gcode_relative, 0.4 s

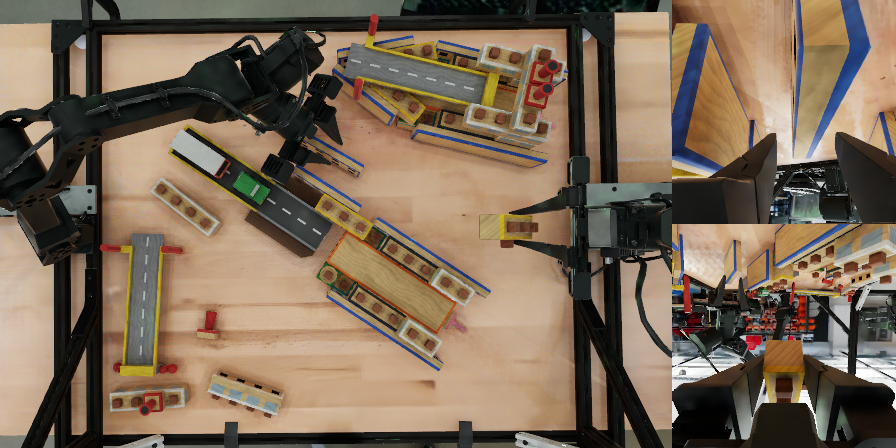R 3 -247 207, 1 94 -33, -100 1 -1, 31. L 134 6 71, -36 -61 -71, 86 -51 0, 32. Camera -3 -2 851, 2 0 -100, -1 -100 0

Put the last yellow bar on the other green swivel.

T1 G91 G1 X0.0 Y0.0 Z0.0 A0.0 B0.0 C0.0 S0.0
T2 G91 G1 X-5.6 Y-7.1 Z-9.7 A0.0 B0.0 C0.0 S27.2
